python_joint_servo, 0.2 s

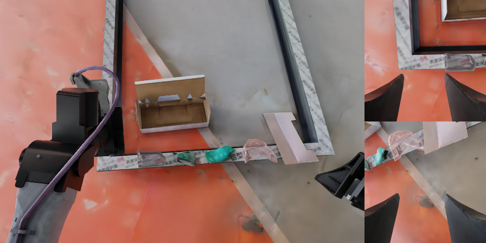R joints -32 85 79 -56 -33 0, 317 -322 217, 63 24 -74, -23 -85 -47, 62. L joints -6 100 100 -56 -6 -8, 417 196 221, 57 3 -82, 5 -100 0, 56. Camera 222 16 810, 38 0 -93, 0 -100 0
right.servo_j([-0.562, 1.477, 1.377, -0.973, -0.569, 0.005])
right.gripper.move(0.062)
left.servo_j([-0.113, 1.742, 1.737, -0.969, -0.097, -0.133])
left.gripper.move(0.056)

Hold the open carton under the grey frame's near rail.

right.servo_j([-0.626, 1.499, 1.294, -0.858, -0.725, 0.094])
right.gripper.move(0.056)
left.servo_j([-0.160, 1.854, 1.786, -0.897, -0.146, -0.201])
left.gripper.move(0.050)
